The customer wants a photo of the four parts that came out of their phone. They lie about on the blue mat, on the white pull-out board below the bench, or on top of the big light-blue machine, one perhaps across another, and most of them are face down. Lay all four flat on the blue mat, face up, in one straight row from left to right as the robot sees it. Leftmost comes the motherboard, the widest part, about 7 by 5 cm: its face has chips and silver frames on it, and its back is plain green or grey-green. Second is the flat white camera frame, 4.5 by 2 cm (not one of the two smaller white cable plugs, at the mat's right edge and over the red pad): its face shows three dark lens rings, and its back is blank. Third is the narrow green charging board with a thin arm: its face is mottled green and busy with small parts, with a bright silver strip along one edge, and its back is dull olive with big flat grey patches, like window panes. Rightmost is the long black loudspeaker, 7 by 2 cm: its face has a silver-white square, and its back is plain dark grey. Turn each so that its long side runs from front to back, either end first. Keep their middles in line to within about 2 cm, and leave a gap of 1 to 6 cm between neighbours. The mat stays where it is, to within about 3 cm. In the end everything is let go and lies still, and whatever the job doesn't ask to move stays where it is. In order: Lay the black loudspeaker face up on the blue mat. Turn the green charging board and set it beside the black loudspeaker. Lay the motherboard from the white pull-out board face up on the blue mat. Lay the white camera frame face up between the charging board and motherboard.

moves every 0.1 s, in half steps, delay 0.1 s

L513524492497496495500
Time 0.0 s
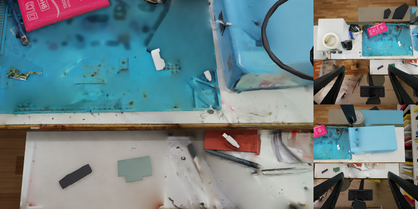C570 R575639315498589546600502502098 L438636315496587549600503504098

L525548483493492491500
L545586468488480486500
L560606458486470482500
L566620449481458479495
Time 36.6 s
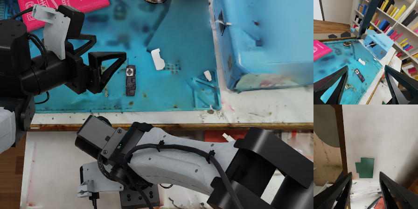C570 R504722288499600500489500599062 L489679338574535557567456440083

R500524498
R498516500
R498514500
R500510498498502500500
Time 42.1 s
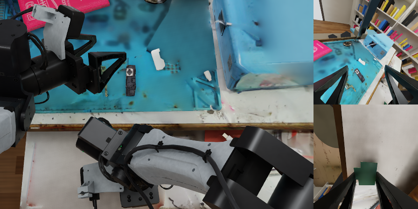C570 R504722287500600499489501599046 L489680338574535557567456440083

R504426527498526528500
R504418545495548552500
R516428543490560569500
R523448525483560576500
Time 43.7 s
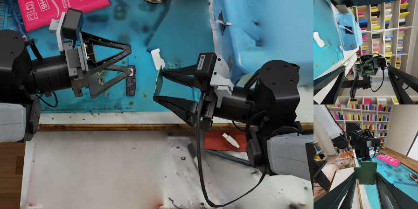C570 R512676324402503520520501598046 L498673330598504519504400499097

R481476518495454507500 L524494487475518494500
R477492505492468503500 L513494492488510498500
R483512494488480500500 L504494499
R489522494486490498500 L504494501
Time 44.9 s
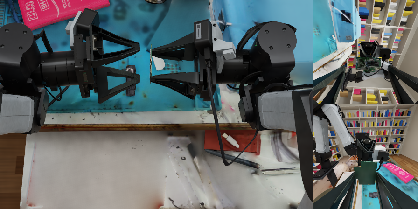C570 R508673327400500499499503600046 L501672328599503510502401510097

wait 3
L506500499500502500500
L512498498502504500500
L520498499502508500500
L522498499502508500500
L520500499502508500500
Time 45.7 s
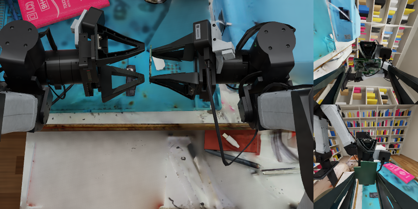C570 R508673327400500499499503600046 L504671328600503507502400509097

L518506499502506500500
L512510500
L508510499
L504508501
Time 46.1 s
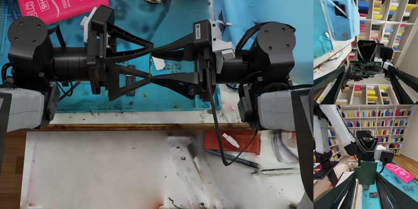C570 R508673327400500499499503600046 L506671328600503504503400509097

L502508502
L499508504
L499508504
L499506504
hold
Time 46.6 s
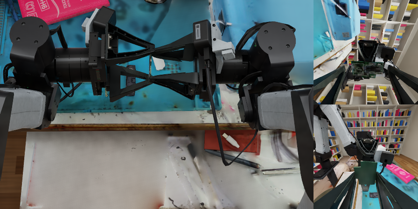C570 R508673327400500499499503600046 L507671328600503503503401510097

hold
hold
hold
L500498502500500500490
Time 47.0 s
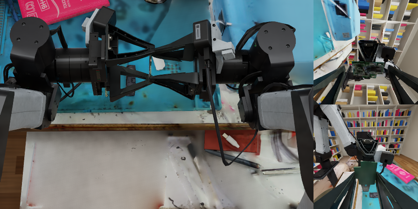C570 R508673327400500499499503600046 L507672328600503503503400509097

L500498502500500500490
L500498500500500500464
L500500500500500500469
L500500500500500500485
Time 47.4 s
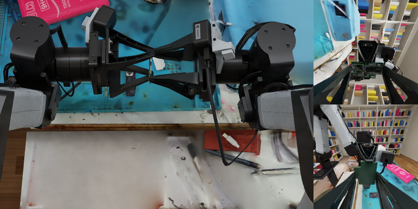C570 R508673327400500499499504600046 L507671328600503503502400507066

L498502498498500500491
L498502498498500500491
L500502498498500500491
R502498500500500500523 L500504498
R502498500500500500523
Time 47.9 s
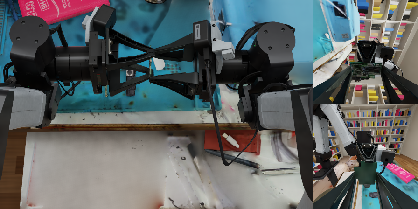C570 R508673327400500499499504600054 L507671328600503503502400507066

R514500504500504500514 L484506500496496499490
R527502508500510500500 L468506499496492499490
R531510521499528494500 L449516503481474503490
R536520531496546487500 L430520508467458505490
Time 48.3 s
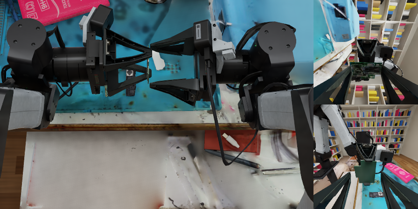C570 R510674328400501501501509600067 L503673328600503507502401511066

R531520539508554475500 L422514511458440510490
R528516548517556464500 L418504521456428514490
R523518552521550450500 L418508525453426520490
R519518553522540443500 L417514531450426525490
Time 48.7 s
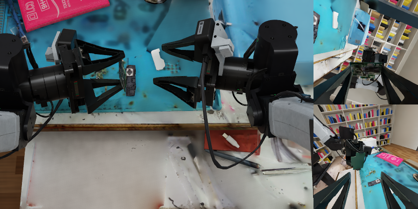C570 R513680331405519524527518594067 L492678329592519535501411545066

R510510556528526433500 L417520531447430531490
R510502558530514428500 L419520533448434537490
R510504556530500419500 L415510543451440544490
R511504554528490415500 L410504548453444550490
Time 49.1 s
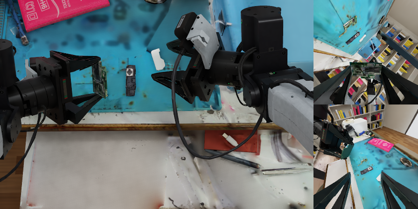C570 R514684335419552529539510592067 L481687329572553545497438578066

R510512556524476413500 L407508545449452558490
R513532552517468407500 L405516543444456565490
R515540551513456407500 L404536539442466571490
R513536548511446409500 L400546534439472576490
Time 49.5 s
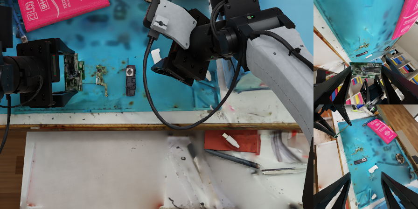C570 R513686340446583517524496597067 L469690333542586529493471595066

R514534546506438414500 L409550532445482573490
R514538544503432420500 L415552530452490570490
R517540539500434429500 L430552522468494556490
R518540531499436437500 L443550516480496542490
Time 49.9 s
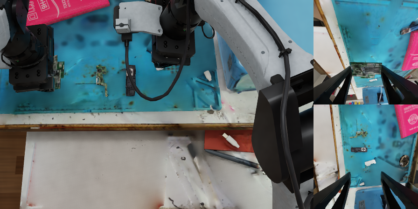C570 R512690345482598500491498600067 L458701338510599500494500600066

R514550530502456458500 L462542509490496525490
R508562531505472477500 L479534507498498516490
R509562523502486488500 L487528504499498510490
R508558517501490492500 L492526501499498506490
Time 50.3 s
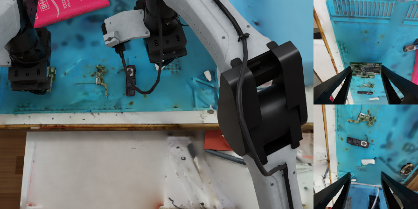C570 R512698350498600499474500597067 L454707339501600498493503600066

R509548507497494494500 L495528493495498505490
R510544497495494493500 L495524489495498503490
R513538492493496493500 L496518487495498503490
R513532492493496493500 L496512485495498503490
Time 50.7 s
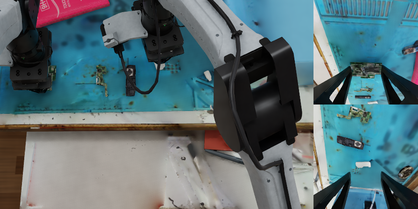C570 R511701352498600501473498596068 L454710340501600498493502600066

R514528490493496493500 L496510487495498503490
R514526490493496493500 L496510487495498503490
R512524490493496495500 L496510487
R512524490493496495500 L497508492
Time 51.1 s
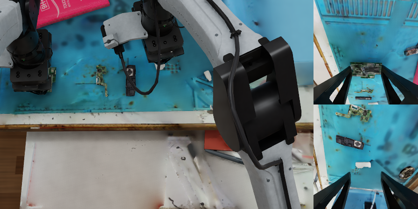C570 R511702352498600501473499596068 L454710339500600497493503600066

R511522491495496495500 L499504496
R509516495
R506506499
hold
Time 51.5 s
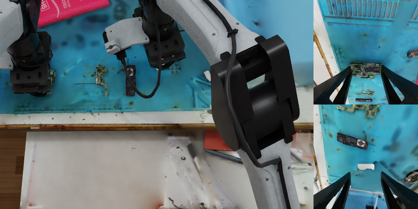C570 R512705350501600498471502596068 L454711339499600496492504600066

hold
hold
hold
R500512500 L500500498500500500519
R500524500502502500500 L500498498500500500519
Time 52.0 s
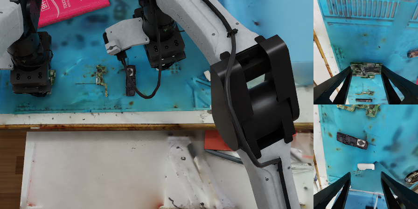C570 R512706351500600498471502596068 L454711339499600496492504600071

R501530496502502500500 L501478508504500501513
R503528494 L501458520508500499500
R503518496 L501436518508500499500
R500508500 L500414516506500499500
